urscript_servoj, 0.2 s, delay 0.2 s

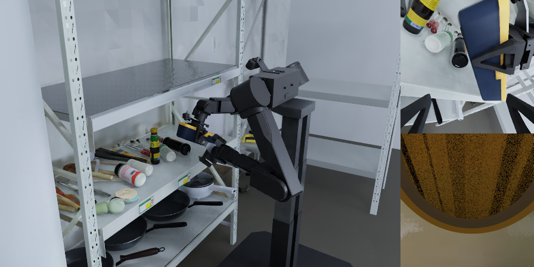R joints -54 18 72 -98 -59 5 69, 386 69 126, 9 49 -87, 98 -22 -2, 66. L joints -32 -7 -10 127 47 3 -18, 272 110 112, 90 -40 -18, -16 -67 73, 99. Camera -669 1454 787, 55 -76 -34, -81 -59 0
servoj([-0.9483, 0.3200, 1.2596, -1.7186, -1.0330, 0.0915, 1.2113]) # right
rq_move(86) # right
servoj([-0.5569, -0.1246, -0.1829, 2.2157, 0.8227, 0.0491, -0.3152]) # left
rq_move(3) # left

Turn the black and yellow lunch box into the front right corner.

servoj([-0.9637, 0.4599, 1.2474, -1.7710, -1.0666, 0.1692, 1.2090]) # right
rq_move(129) # right
servoj([-0.5266, -0.1600, -0.1953, 2.2453, 0.7355, 0.0729, -0.3739]) # left
rq_move(113) # left
